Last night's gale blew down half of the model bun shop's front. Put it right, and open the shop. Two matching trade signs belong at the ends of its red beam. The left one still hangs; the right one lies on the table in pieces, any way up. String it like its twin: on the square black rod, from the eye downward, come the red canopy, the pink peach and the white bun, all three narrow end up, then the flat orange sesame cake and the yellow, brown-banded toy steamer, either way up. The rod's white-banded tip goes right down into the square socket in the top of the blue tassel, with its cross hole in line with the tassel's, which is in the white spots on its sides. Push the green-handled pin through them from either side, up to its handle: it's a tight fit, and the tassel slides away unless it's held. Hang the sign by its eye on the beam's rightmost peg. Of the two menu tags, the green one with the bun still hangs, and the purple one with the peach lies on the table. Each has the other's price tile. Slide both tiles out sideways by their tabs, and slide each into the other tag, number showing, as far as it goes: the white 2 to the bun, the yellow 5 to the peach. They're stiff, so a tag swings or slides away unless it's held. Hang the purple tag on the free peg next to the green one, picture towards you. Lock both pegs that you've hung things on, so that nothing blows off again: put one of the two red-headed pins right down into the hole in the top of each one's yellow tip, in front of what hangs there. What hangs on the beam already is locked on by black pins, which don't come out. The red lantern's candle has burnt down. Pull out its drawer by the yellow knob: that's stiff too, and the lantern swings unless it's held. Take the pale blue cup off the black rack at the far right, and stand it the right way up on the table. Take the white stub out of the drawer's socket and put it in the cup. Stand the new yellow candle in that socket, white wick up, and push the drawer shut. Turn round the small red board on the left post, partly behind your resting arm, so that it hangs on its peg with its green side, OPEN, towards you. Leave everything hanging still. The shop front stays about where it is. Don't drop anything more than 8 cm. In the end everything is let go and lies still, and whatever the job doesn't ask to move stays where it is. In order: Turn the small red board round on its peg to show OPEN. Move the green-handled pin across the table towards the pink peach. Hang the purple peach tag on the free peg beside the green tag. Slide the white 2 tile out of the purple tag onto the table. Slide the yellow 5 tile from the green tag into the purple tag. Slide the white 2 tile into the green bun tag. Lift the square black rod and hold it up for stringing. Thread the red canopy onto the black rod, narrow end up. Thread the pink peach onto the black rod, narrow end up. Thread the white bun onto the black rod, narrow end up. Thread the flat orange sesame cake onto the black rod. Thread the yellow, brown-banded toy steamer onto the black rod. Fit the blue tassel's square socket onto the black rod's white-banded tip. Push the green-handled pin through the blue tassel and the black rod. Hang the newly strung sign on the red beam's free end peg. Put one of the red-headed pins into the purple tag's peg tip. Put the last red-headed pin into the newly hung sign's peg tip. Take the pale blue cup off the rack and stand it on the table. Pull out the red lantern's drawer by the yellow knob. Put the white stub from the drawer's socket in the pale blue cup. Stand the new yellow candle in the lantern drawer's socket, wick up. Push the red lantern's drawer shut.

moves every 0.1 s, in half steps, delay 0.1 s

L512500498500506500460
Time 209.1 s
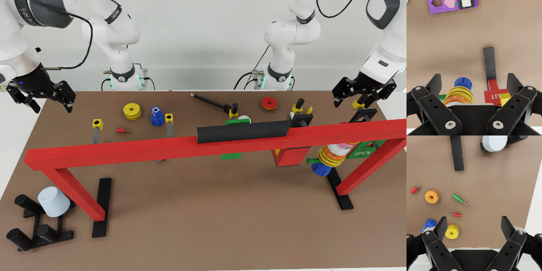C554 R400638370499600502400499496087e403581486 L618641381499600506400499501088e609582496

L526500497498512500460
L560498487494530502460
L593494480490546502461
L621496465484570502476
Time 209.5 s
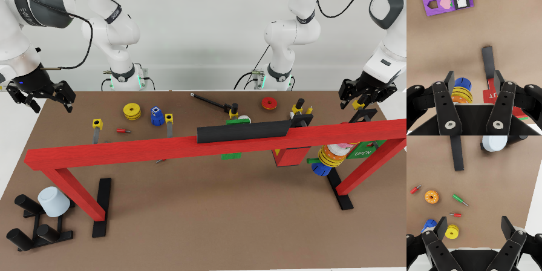C554 R400638370499600502400499496087e403581486 L624641381499600504401498513046e610582496

L637498453480586502486
L628508439476602501500
L612516429474612499500
L580530420472618495500
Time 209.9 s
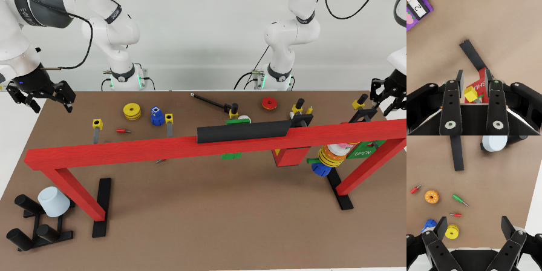C554 R400638370499600502400499496087e403581486 L642642376499600496414501552032e613582495

L554538415472620493500
L520544418474610491500
L498546426474602489500
L481540442478578491500
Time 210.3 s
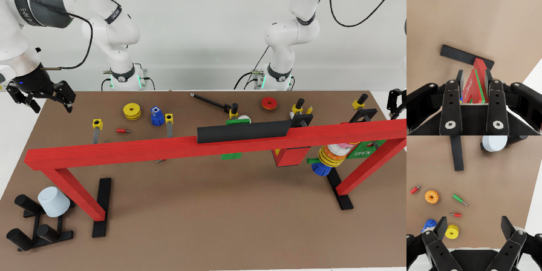C554 R400638370499600502400499496087e403581486 L651648364496598483464515592032e615584490

L473532457482558494500
L477518477490534496500
L482506488492518500500
L488500494494510502500
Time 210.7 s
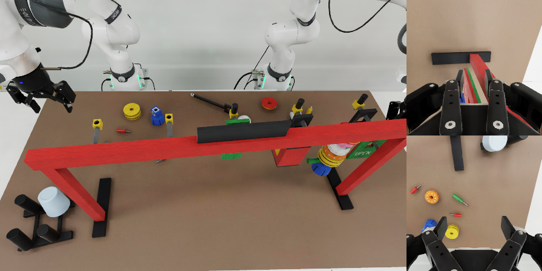C554 R400638370499600502400499496087e403581486 L649652359495598479486520597032e615585488

L492498496496506502500
L492500498496504502500
L492500498
L494500498
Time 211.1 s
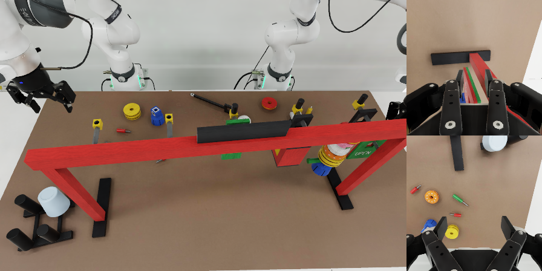C554 R400638370499600502400499496087e403581486 L649652359495597478488521597032e615585488

L494500500
L496498502
L498498504
L500496504
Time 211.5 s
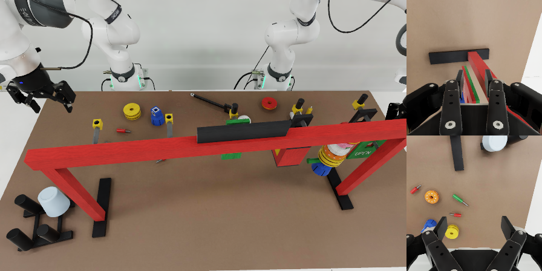C554 R400638370499600502400499496087e403581486 L648653358494597477489522597032e615585488

L500496504
L500496504
L500498504
L500498504
L500500504
hold
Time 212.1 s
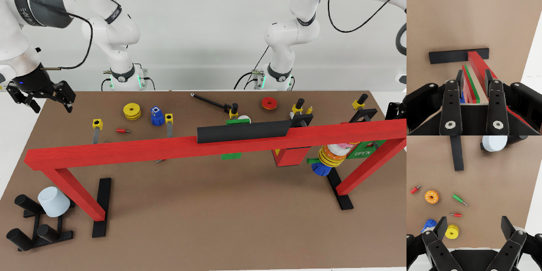C554 R400638370499600502400499496087e403581486 L648652358494597477489522597032e615585488

hold
hold
L488500498
L478502495
L464502493
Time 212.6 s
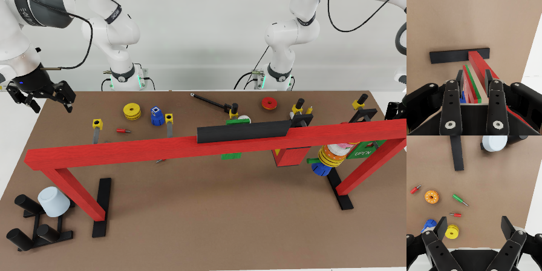C554 R400638370499600502400499496087e403581486 L647652358494597477490522597032e615585488

L456504493
L462504495
L472502497
L484500500
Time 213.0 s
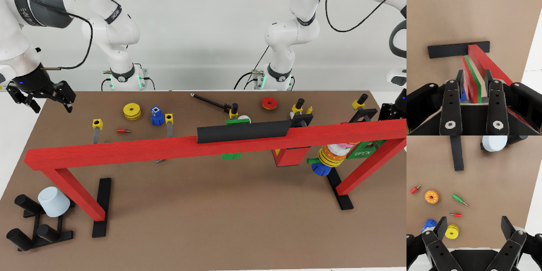C554 R400638370499600502400499496087e403581486 L641653357493597477491523597032e614584489

L494500500
hold
hold
L498500498500496498468
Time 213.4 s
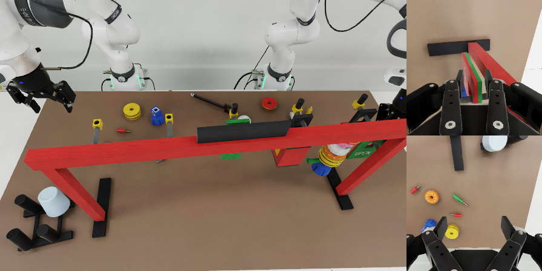C554 R400638370499600502400499496087e403581486 L641653357493597477490523597032e614584489

L500502500500498498468
L504502500500498498469
L506502502502500498484
L508502504502500498490
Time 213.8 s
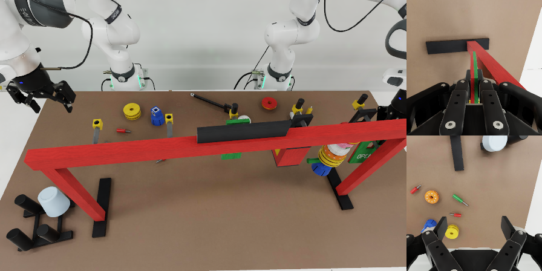C554 R400638370499600502400499496087e403581486 L640653357493597476489523597011e614584489

L508502502502500498490
L506498506500500498490
L506492508
L504484514
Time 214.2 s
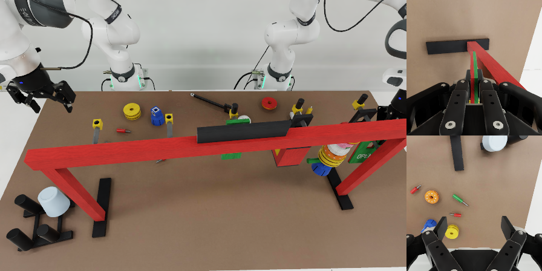C554 R400638370499600502400499496087e403581486 L640653357493597476489523597011e614584489

L502478520496500498490
L500476520
L494478518
L492484510
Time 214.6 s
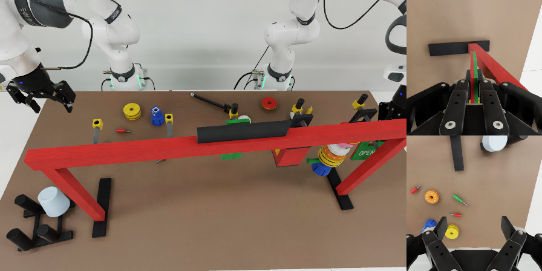C554 R400638370499600502400499496087e403581486 L641651359495597475489524596011e613583492

L492490504
L494496500
L494496498
L494496496
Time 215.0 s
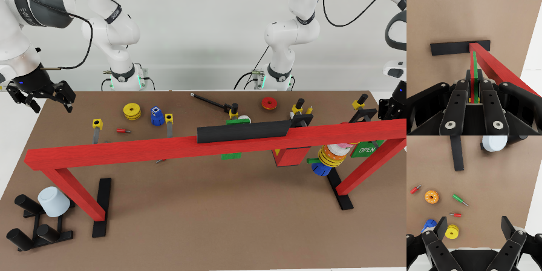C554 R400638370499600502400499496087e403581486 L641649361495597475489524596011e613583494

L494496496
L496496496
L498496498
L498498498
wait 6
L500500500
L498498500
L496498498
L496498498
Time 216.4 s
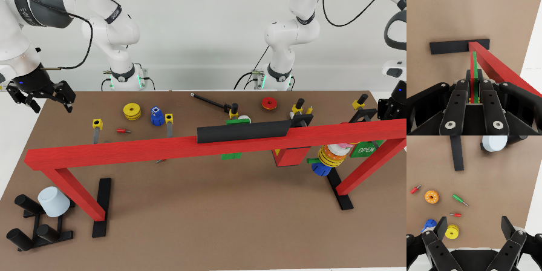C554 R400638370499600502400499496087e403581486 L640649360495597475489525596011e613583494

hold
L500498502
hold
L500498506
L500498510
L500498514
L500500516
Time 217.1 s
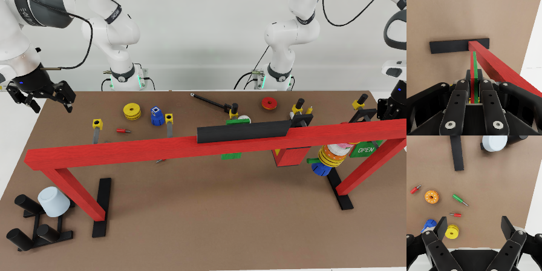C554 R400638370499600502400499496087e403581486 L639649360495597474489525596011e613583494

L498502520
L498502520
L498502520
L498502520
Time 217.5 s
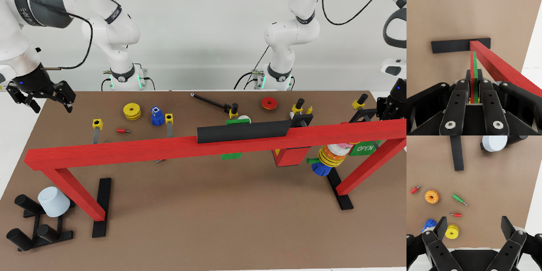C554 R400638370499600502400499496087e403581486 L639648362495597474489525596011e612582495

L500504520
L500504520
L500504518
L500502516
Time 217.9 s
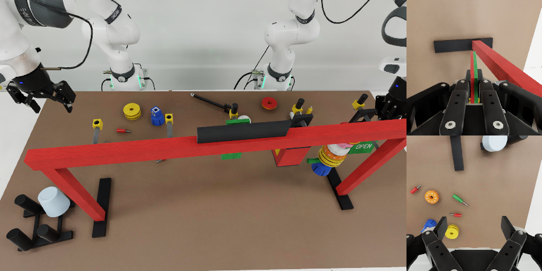C554 R400638370499600502400499496087e403581486 L639649364494597475489525596011e612582497

L500502512
L502502508
L502502506
L502502506
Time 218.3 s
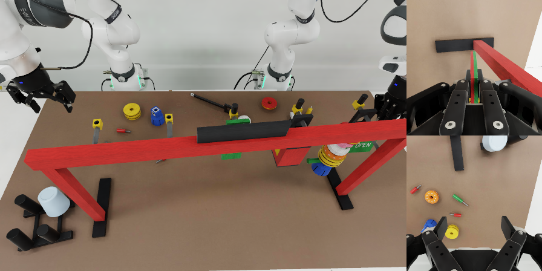C554 R400638370499600502400499496087e403581486 L639649365494597475489525596011e612582498

L502502506
L502500504
L500500504
hold
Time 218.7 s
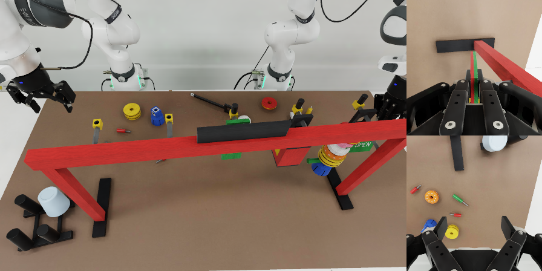C554 R400638370499600502400499496087e403581486 L639649365494597475489525596011e612582498

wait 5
L500500502
L500500506
L500500510
L500500516
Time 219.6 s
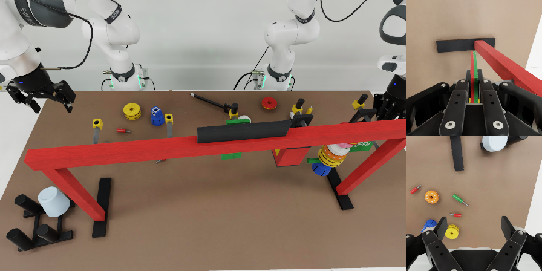C554 R400638370499600502400499496087e403581486 L638649366494597475489525596011e612581499

L500500520
L499500526
L499500528
L499500534
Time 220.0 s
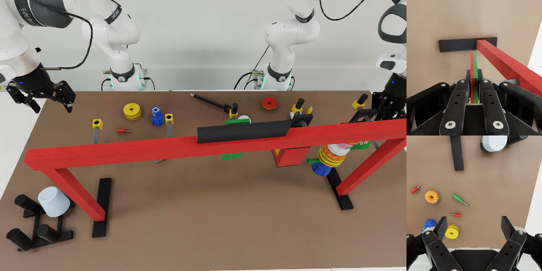C554 R400638370499600502400499496087e403581486 L638649368494597475489525596011e611581501

L499498538
L497494548500494500490
L495490558500488502490
L490478570502464506490
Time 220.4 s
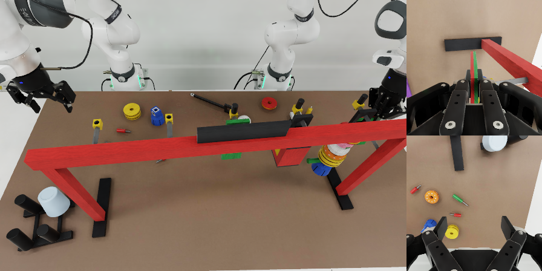C554 R400638370499600502400499496087e403581486 L637649374494597475488525596011e610580507

L486466580504440512490
L478454585508408518490
L474446589511386522490
L472450579511372524490
